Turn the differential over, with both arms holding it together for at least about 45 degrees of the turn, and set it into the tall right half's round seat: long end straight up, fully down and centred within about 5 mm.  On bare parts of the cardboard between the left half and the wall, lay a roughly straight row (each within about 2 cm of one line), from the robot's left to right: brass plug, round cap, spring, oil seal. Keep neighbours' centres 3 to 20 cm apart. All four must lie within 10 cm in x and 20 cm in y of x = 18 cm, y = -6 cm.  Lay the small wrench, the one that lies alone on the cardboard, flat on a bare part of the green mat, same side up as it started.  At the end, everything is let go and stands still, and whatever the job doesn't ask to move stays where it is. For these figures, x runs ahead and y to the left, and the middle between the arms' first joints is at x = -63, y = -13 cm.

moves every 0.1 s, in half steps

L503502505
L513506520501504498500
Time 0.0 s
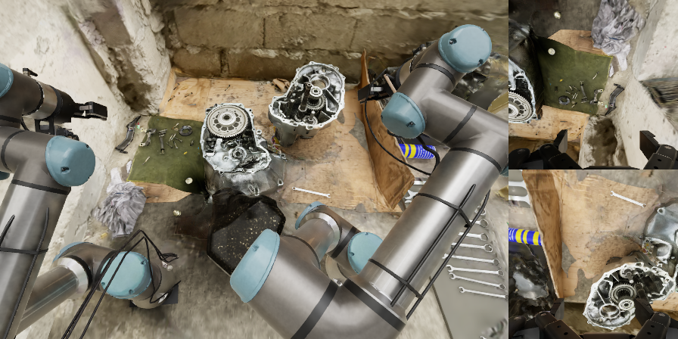C561 R583645384496588547400499494088 L388643369495588548400498493088

L530512543503510497500
L552522571503516495500
L575534600504524493500
L598546625506532491500
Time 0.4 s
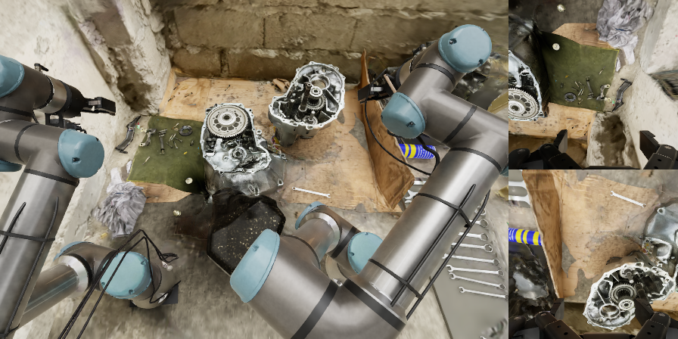C561 R583645384496588547400499494088 L393645377499587549400500498088

L619560647509538490500
L638574660509544488500
L655588668512548487500
L667602669514552485500
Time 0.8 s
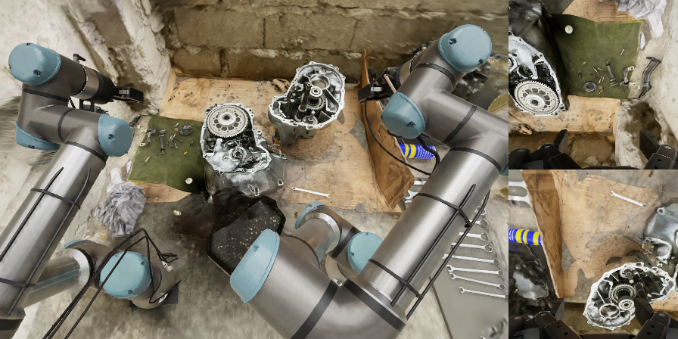C561 R583645384496588547400499494088 L408653396512585551401504516088

L676614664516556486500
L638592621513544489500
L642600612515546489500
L645610602518548488500
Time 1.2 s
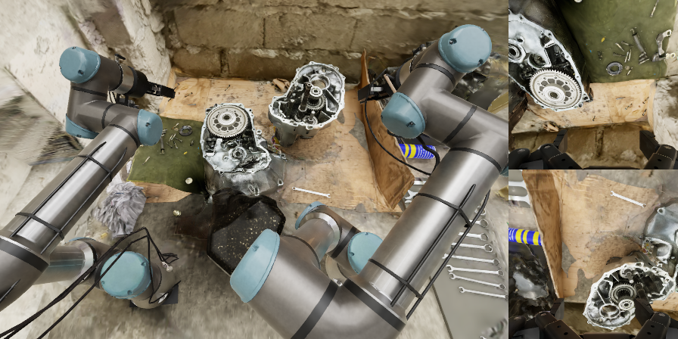C561 R583645384496588547400499494088 L427665413527581553407508536088

L659624597520552487500
L667638589522556487500
L669644575524558488500
L661646556524556488500
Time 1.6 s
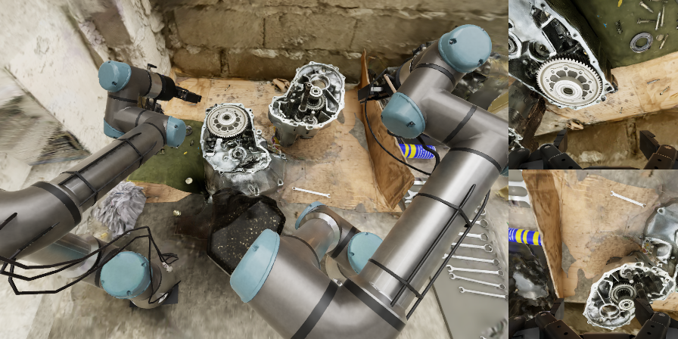C561 R583645384496588547400499494088 L446680424543574552418509556088

L651642537524554488500
L636634519524550488500
L621624505521546489500
L602610496521542491500
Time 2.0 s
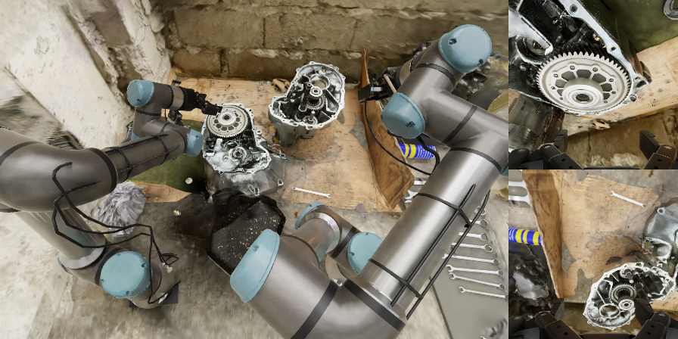C561 R583645384496588547400499494088 L463696428557567548432506573088

L585594489519536492500
L566576486514528493500
L547556487510520494500
L530536489507514496500
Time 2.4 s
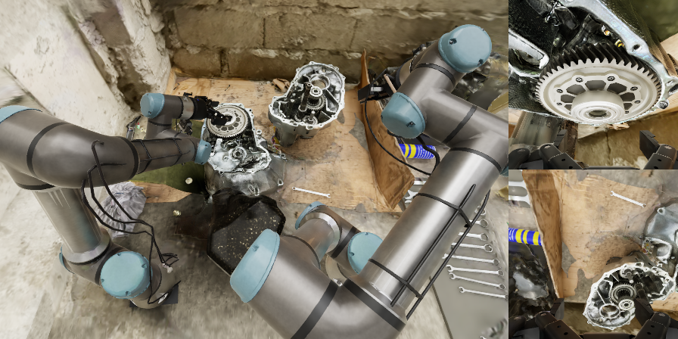C561 R583645384496588547400499494088 L472706427565562545442503581088

L517522492505508497500
L510512494
L505506497
L502504499
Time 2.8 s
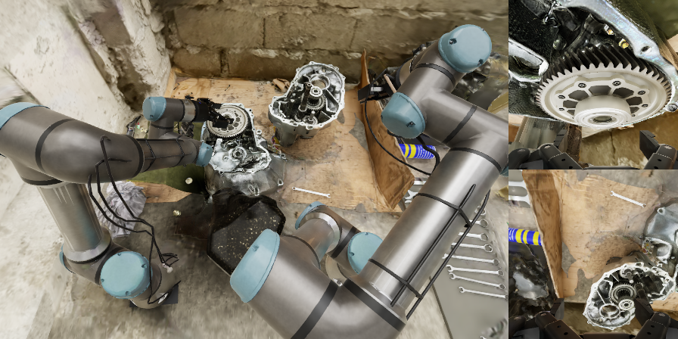C561 R583645384496588547400499494088 L473707426566561544443502582088

hold
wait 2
L502506501
L502510501
L502514501
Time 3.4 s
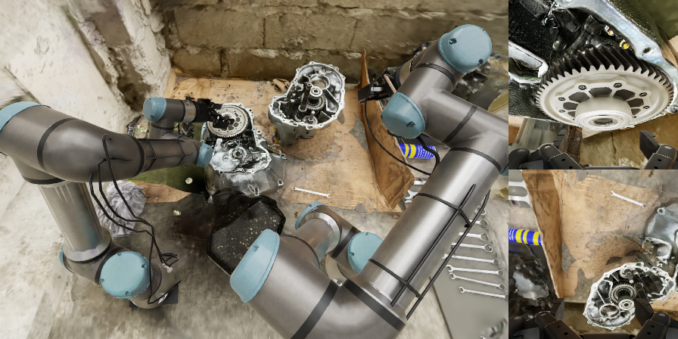C561 R583645384496588547400499494088 L473708426567560544444502583088

L502516501
L502514501
L501514502
L501514502
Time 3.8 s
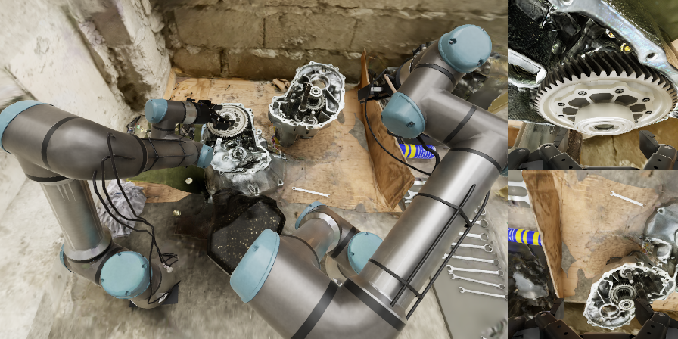C561 R583645384496588547400499494088 L474710426567560544444502583088

L501512502
L501512502
L501512502
L501510502
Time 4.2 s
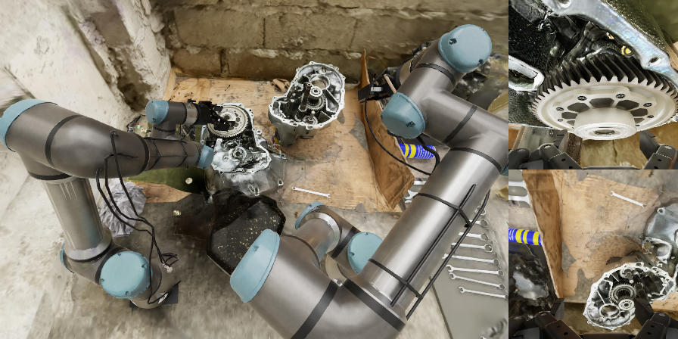C561 R583645384496588547400499494088 L474712426567560544444502583088

L499510502
L499508502
L499508502
L499508502
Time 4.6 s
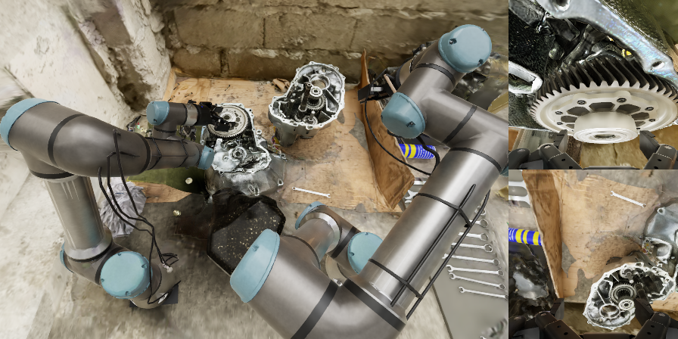C561 R583645384496588547400499494088 L474713426567560544444502583088

L499508502
L499508502
L498506501
L498504501
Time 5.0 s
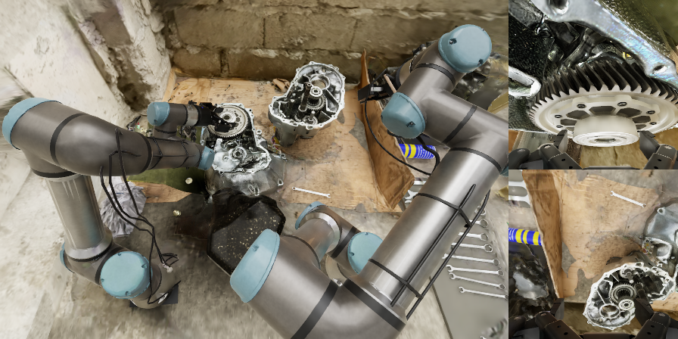C561 R583645384496588547400499494088 L474714426567560544444502583088

hold
hold
L498498501
L498498501498498501460
L499498502498498501460
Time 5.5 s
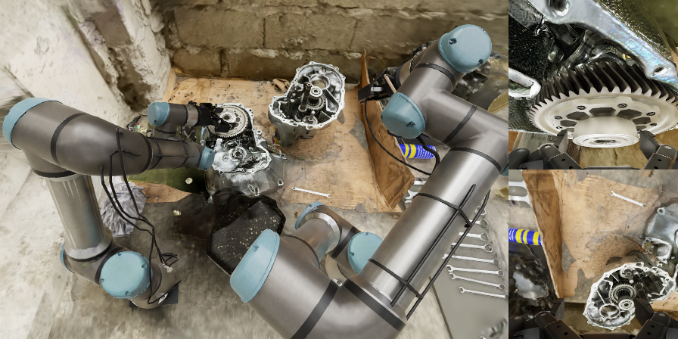C561 R583645384496588547400499494088 L474714426567561543444502583088

L499498502498500501460
L499496502
L501494502500500500460
L502494501502500499460
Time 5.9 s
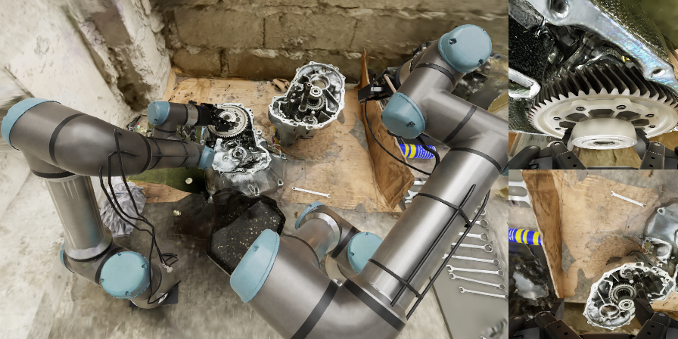C561 R583645384496588547400499494088 L474714427566562543444503582074

L502494501502500499460
L502496501
L502496501
L502496501
L502496501
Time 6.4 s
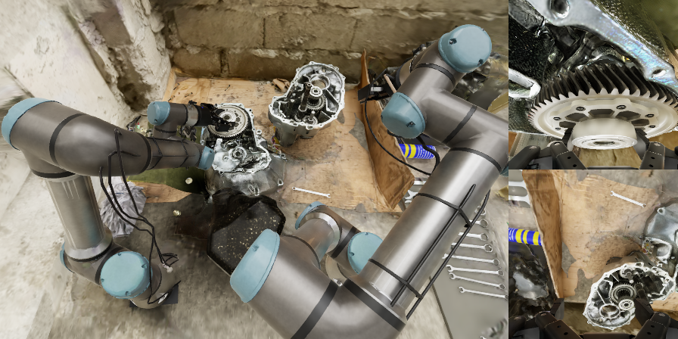C561 R583645384496588547400499494088 L474714426566562543443503582074

L502494501
L502492501
L501492502
L501490502
L501490502
L501490502
L501490502
L501490502
L501490502
L501490502
L501490502
L501490502
L501490502
L501490502
L501490502
L501490502
L501490502
L501490502
L501490502
L501490502
L501490502
L501490502
L501488502
L501488502
L501486502
L501484502
L501482502
L501480502
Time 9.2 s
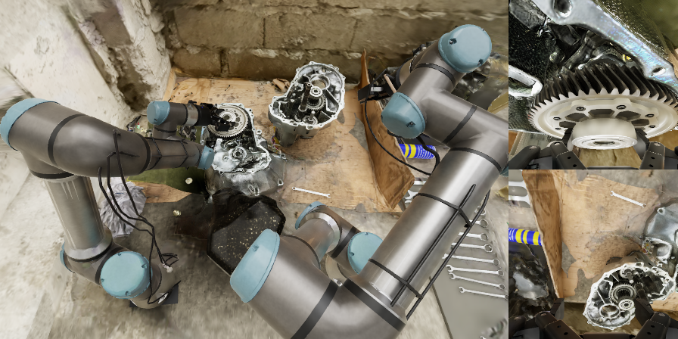C561 R583645384496588547400499494088 L474714426566562543443503582074

L503476503
L503474503
L503472503
L503470505
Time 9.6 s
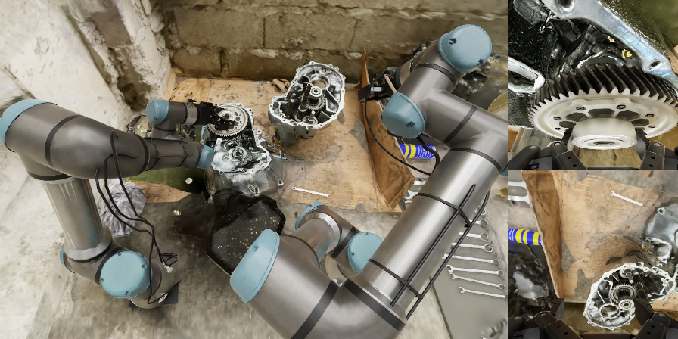C561 R583645384496588547400499494088 L474712426566562543443503582074

L503468505
L503464505
L501464504
L501462502
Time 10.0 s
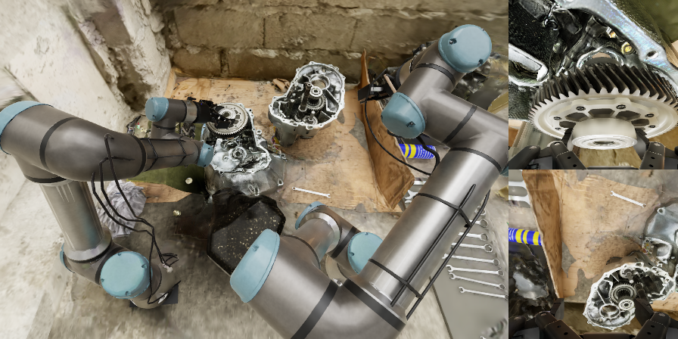C561 R583645384496588547400499494088 L474710426566562543443503582074

L501470502
L501476502
L501480502
L501484502
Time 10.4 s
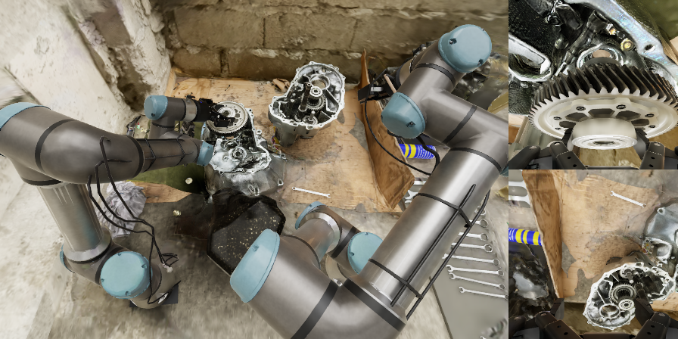C561 R583645384496588547400499494088 L474708426566562543443503582074

L501486504
L503488505
L503488505
L501488504
L501490502
L501490502
L501482502
L501476502
L501462502
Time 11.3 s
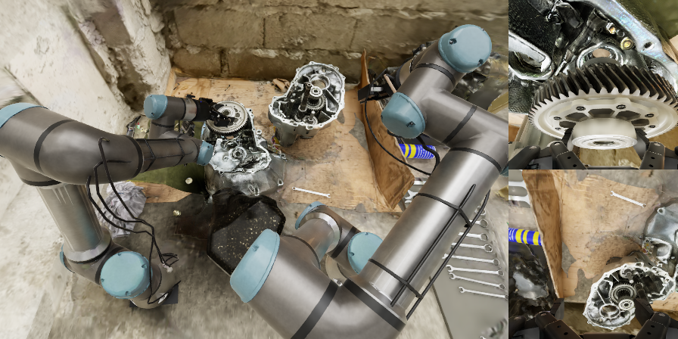C561 R583645384496588547400499494088 L474707426566562543443503582074

L501448502
L501428502
L501414502
L501394502
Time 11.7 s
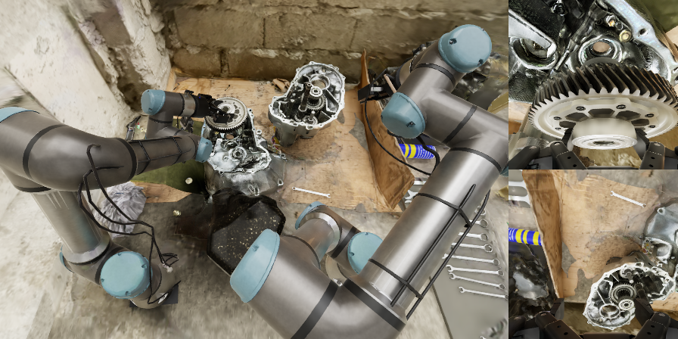C561 R583645384496588547400499494088 L474701426566562543443503582074

L501378502
L501364502
L502354501
L507350496502502499490
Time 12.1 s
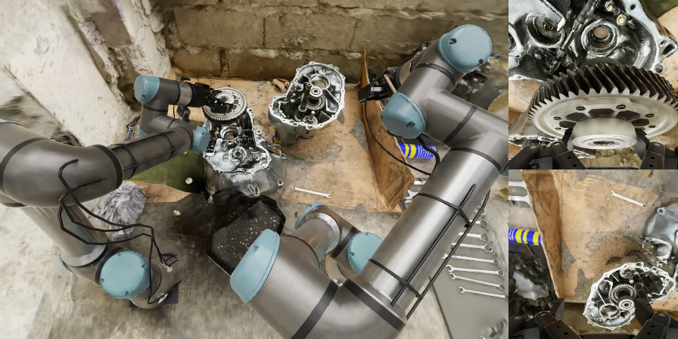C561 R583645384496588547400499494088 L474687426566562543443503582074

L511346490
L523346477504506499490
L531348467505510497490
L544352451505512497490
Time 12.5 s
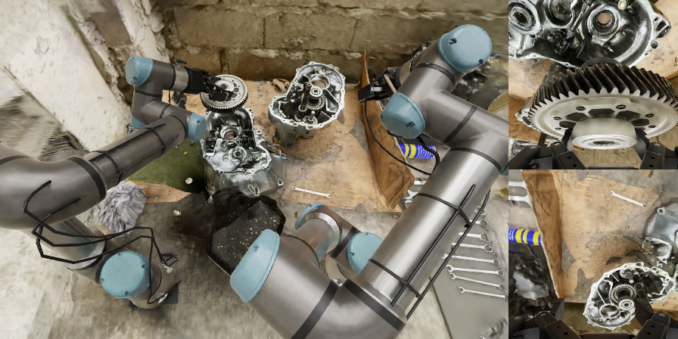C561 R583645384496588547400499494088 L476670424566562542445503583074

L554356442505514497490
L563358432505516497490
L567360426505518497490
L570362423504518499490
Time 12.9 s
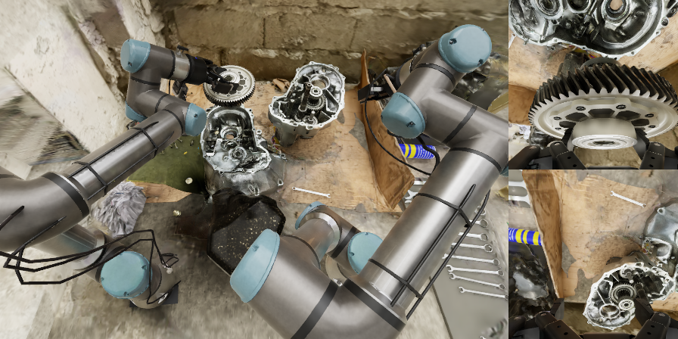C561 R583645384496588547400499494088 L483654417569561538450502587074

L570364421504518499490
L570364421504518499490
L568366423505518497490
L568366423505518497490
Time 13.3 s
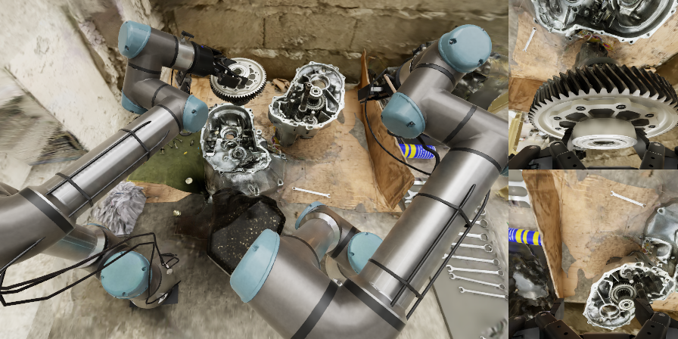C561 R583645384496588547400499494088 L490642408571561534456502590074

L568366423505518497490
L568364423505518497490
L568364421505518497490
L565370424504518499490
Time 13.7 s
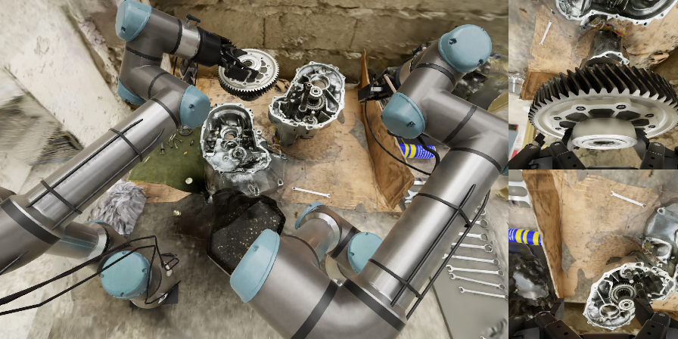C561 R583645384496588547400499494088 L499625398574560528464501593074

L562374427502516499490
L556386434502514499490
L551396441503514497490
L542410451503512497490
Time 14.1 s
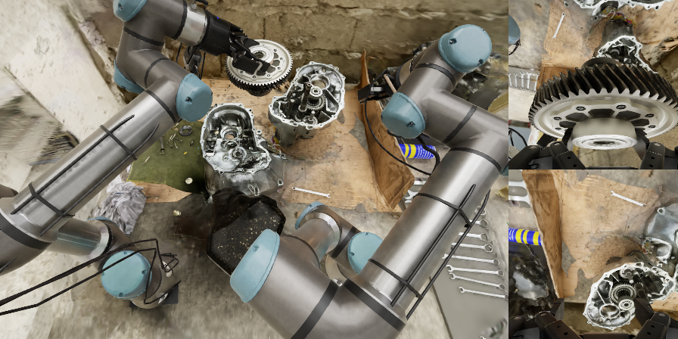C561 R583645384496588547400499494088 L506614391576561524469501595074

L536422458503510497490
L525442469503506497490
L516458479
L507472487
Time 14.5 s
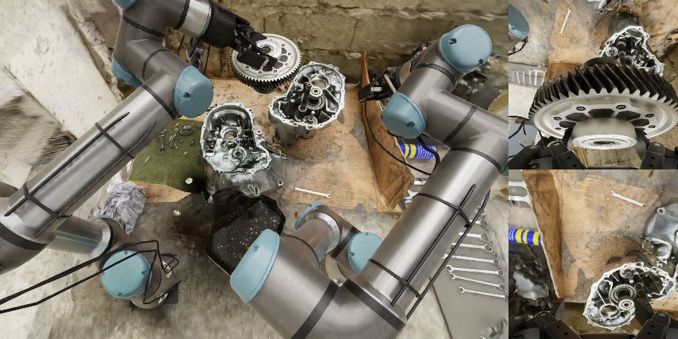C561 R583645384496588547400499494088 L510606386577560521473500596074

L503480495
L501484498
L501486498
L500486500
L500486500
R496504501499500504500 L500486500
R483512502493500511500 L500486500
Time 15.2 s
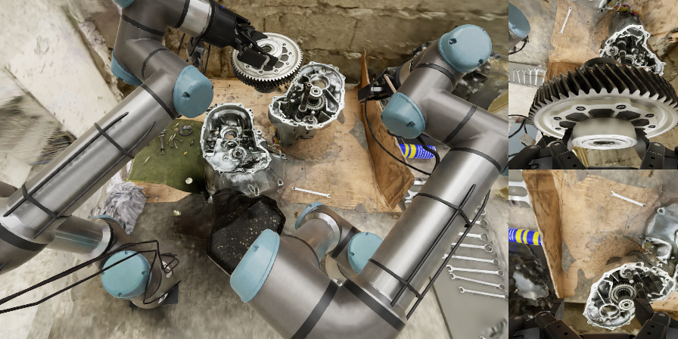C561 R583645384496588547400498494088 L510606386577560521473500596074

R465524501488500524500 L500488500
R442536501478502538500 L500488500
R415546501467504554500 L500488500
R389552496456506567500 L500488500
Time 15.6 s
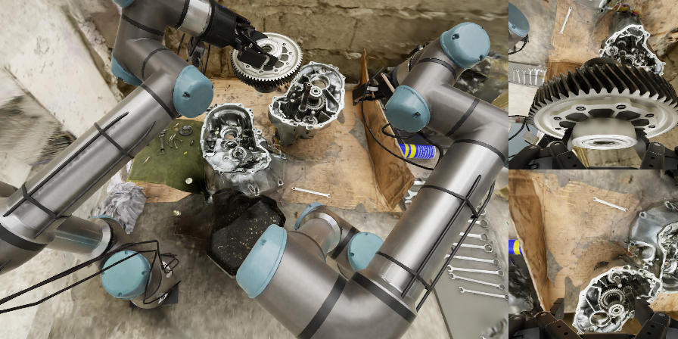C561 R579648384486590541401487495088 L510606386577560521473500596074

R366552490444510580500 L500488500
R347544483432514588500 L500488500
R335530476418518594500 L500488500
R328512472407522596500 L500488500
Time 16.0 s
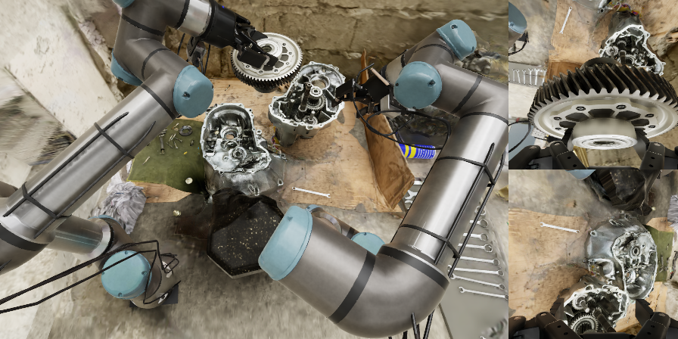C561 R560655382453586517413451509088 L510606386577560521473500596074

R328492472395526595500 L500488500
R331472475386528590500 L500488500
R340452481376530586500 L500488500
R351438492372530578500 L500488500
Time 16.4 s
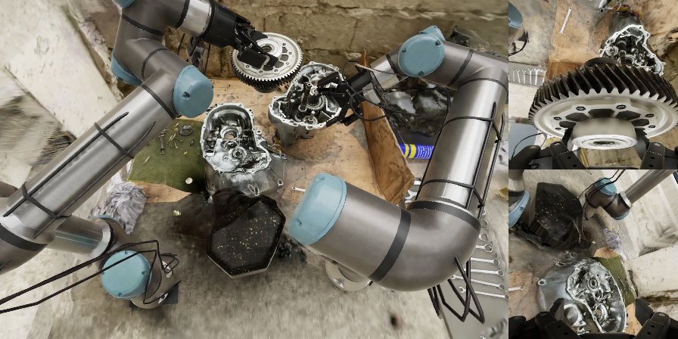C561 R539653379423563489440434545088 L510606386577560521473500596074

R367430505368528569500 L500488500
R381426519369526559500 L500488500
R397428531373522550500 L500488500
R411434541380520541500 L500488500
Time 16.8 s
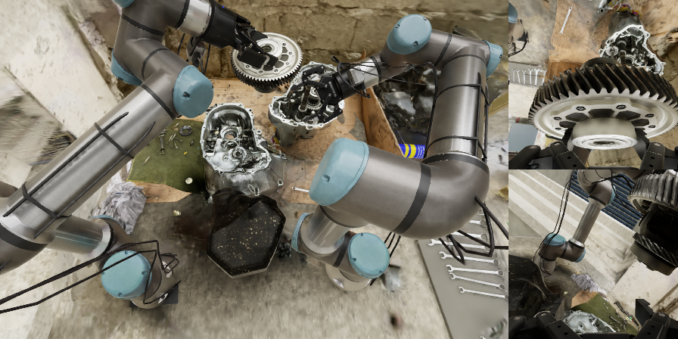C561 R524645380408529473463455581088 L510606386577560521473500596074

R426444545391516531500 L500488500
R438454546405512525500 L500488500
R452466541421510517500 L500488500
R467476533443506512500 L500488500
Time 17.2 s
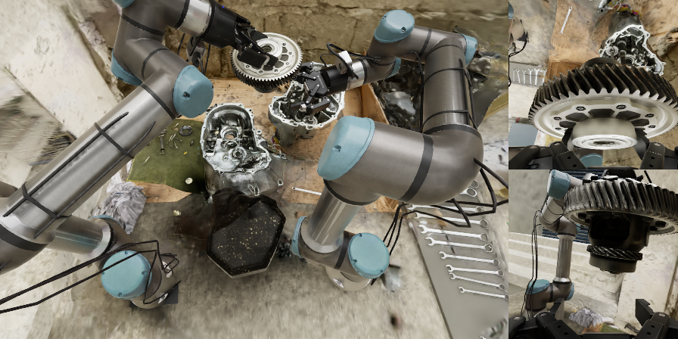C561 R517639384404508472471485594088 L510606386577560521473500596074

R477486523463504507500 L500488500
R488492513478502505500 L500488500
R494496509489502501500 L500488500
R497498503 L500488500
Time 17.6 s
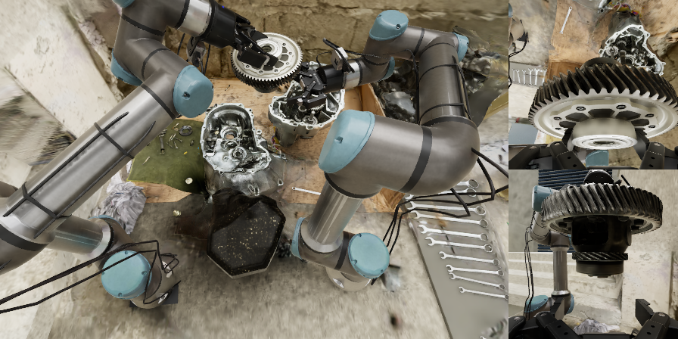C561 R514637387404501473473499596088 L510606386577560521473500596074

L500488500
L500488500
L500488500
L500488500
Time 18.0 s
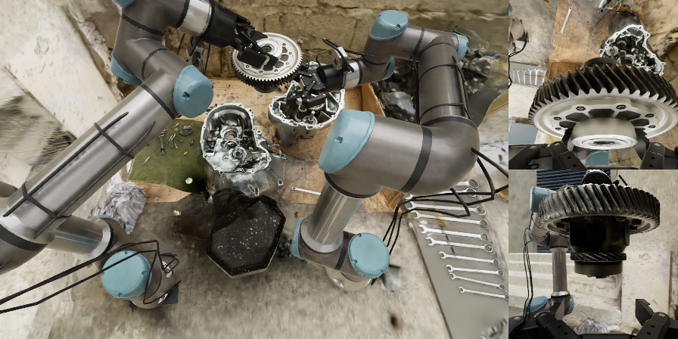C561 R514637387404501473473500596088 L510606386577560521473500596074

L500488500
R494494498498498508500 L500488500
R488488497496498514500 L500488500
R481480495494498523500 L500488500
R477474494492500529500 L500488500
R473470493491500533500 L500488500
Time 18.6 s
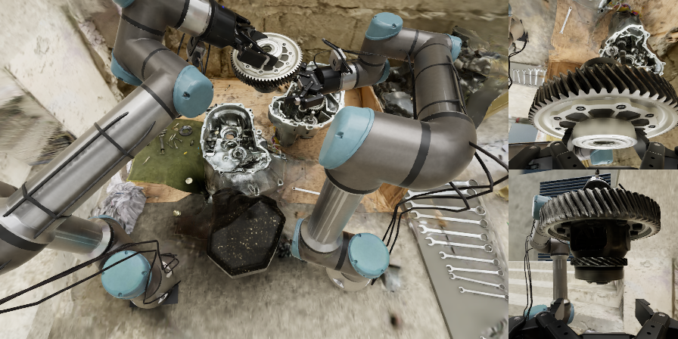C561 R512635386404492472472500596088 L510606386577560521473500596074

R471468492490500537500 L500488500
R469468492488500536500 L500488500
R469466492488500538500 L500488500
R469466492488502538500 L500488500
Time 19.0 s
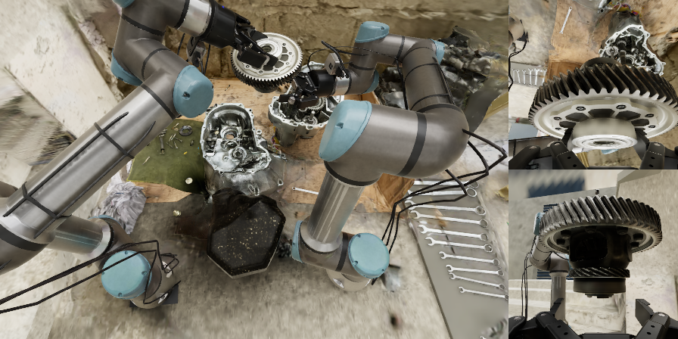C561 R508631385407477473472500596088 L510606386577560521473500596074

R469466492488502538500 L500488500
R473468493488502536500 L500488500
R474472495491500533500 L500488500
R478476496494500523500 L500488500
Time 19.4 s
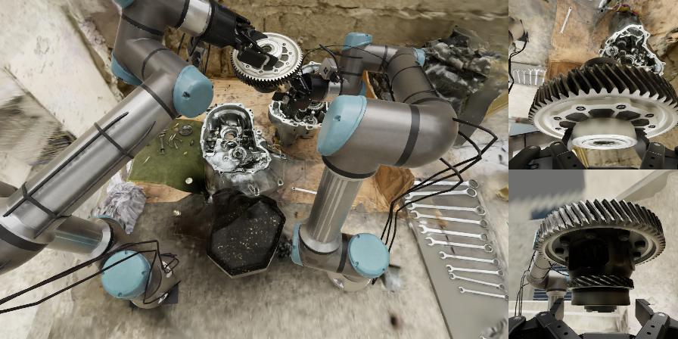C561 R505627384411462475473500596088 L510606386577560521473500596074

R482482497496500515500 L500488500
R488488499497500510491 L500488500
R492492498498500506491 L500488500
R496496499499500502491 L500488500
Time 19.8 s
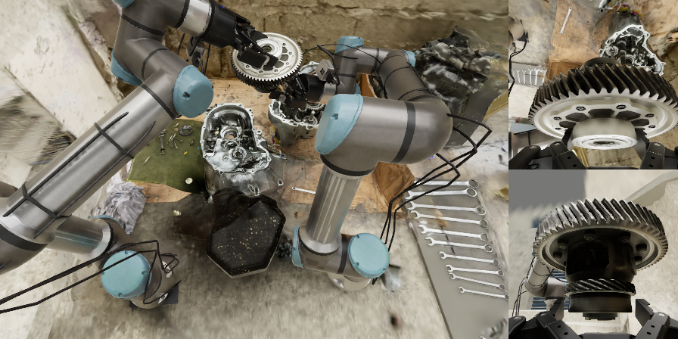C561 R503625384413457475473499596085 L510606386577560521473500596074

L500488500
L500488500
L500488500
L500488500
L500488500
L500488500
L500488500
L500488500
L500488500
R502500501 L500488500
L500488500
R502502501500500500493 L500488500
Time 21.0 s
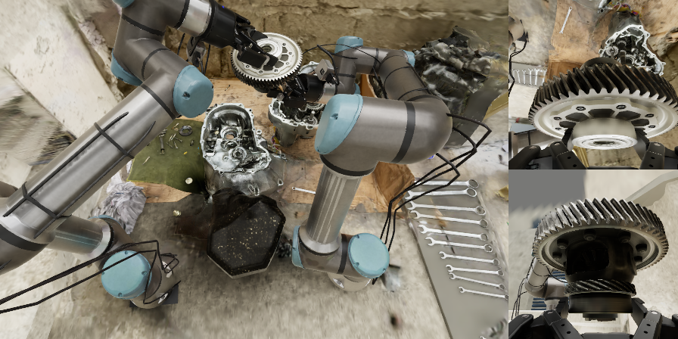C561 R503625384413457475473500596079 L510606386577560521473500596074

R502502501500500500493 L500488500
R502502501500500500460 L500488500
R500500500499500502460 L500488500
R500500500499500502460 L500488500
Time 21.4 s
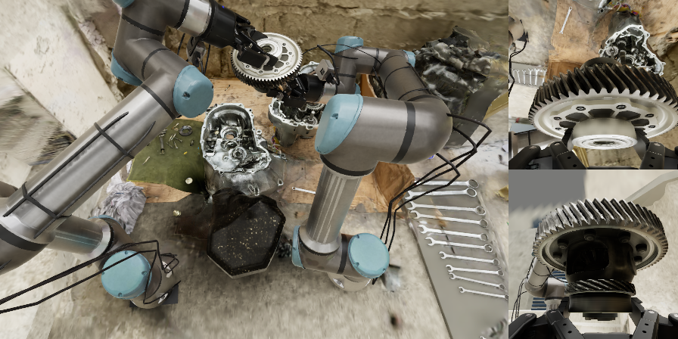C561 R503625384413457475473499596075 L510606386577560521473500596074

R500500500499500502460 L500488500
R500500500500500500460 L500488500
L500488500
L500488500
L500488500
L500488500
L500488500
R500496500 L500488500
R500496500 L500488500
R500494500 L500488500
